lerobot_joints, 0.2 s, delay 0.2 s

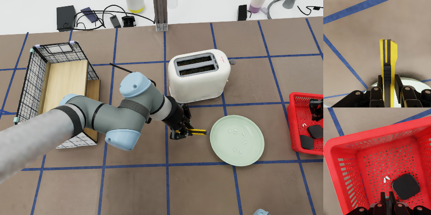R joints 54 -86 122 -128 -89 -16, 446 -529 91, 0 0 -100, -35 -94 0, 9. L joints -114 -110 -113 -45 58 -95, 415 -85 85, -16 -48 -87, 95 -32 0, 20. Camera 173 -23 799, 43 4 -90, -2 -100 -6
{"right_j1.pos": 53.6, "right_j2.pos": -86.2, "right_j3.pos": 122.2, "right_j4.pos": -128.2, "right_j5.pos": -89.5, "right_j6.pos": -15.9, "right_grip.pos": 10, "left_j1.pos": -113.9, "left_j2.pos": -109.7, "left_j3.pos": -112.8, "left_j4.pos": -44.9, "left_j5.pos": 58.4, "left_j6.pos": -94.9, "left_grip.pos": 23}

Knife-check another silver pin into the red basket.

{"right_j1.pos": 53.6, "right_j2.pos": -83.0, "right_j3.pos": 124.6, "right_j4.pos": -133.8, "right_j5.pos": -89.5, "right_j6.pos": -15.9, "right_grip.pos": 26, "left_j1.pos": -113.9, "left_j2.pos": -109.7, "left_j3.pos": -112.8, "left_j4.pos": -44.9, "left_j5.pos": 58.4, "left_j6.pos": -94.9, "left_grip.pos": 0}
